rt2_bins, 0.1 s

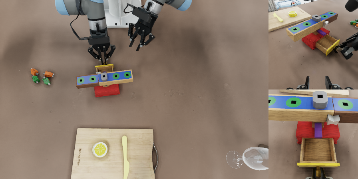R 369 -88 31, 51 6 -86, 11 -99 0, 13. L 317 64 88, 54 -42 -73, -61 -79 0, 38. Camera 848 10 803, -39 5 -92, 5 100 4

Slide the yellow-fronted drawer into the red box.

0 129 128 128 128 128 128 255 128 128 128 128 128 128 146
